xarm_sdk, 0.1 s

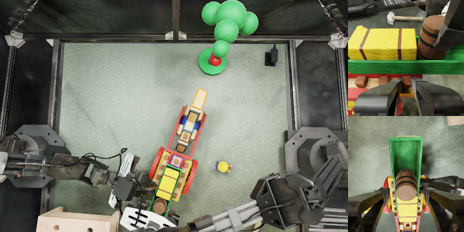R -136 38 165, 16 -6 -99, 37 93 0, 53. L -89 64 102, -30 -82 -49, -94 34 -1, 11. Camera 14 -3 861, 15 1 -99, 1 -100 0
right.set_servo_cartesian([-136.4, 37.9, 165.2, -179.9, 9.7, 158.3])
right.set_gripper_position(770)
left.set_servo_cartesian([-88.7, 63.6, 102.4, -179.3, -60.4, -110.7])
left.set_gripper_position(164)

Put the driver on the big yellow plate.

right.set_servo_cartesian([-136.2, 38.5, 191.1, -180.0, 9.7, 158.8])
right.set_gripper_position(774)
left.set_gripper_position(0)
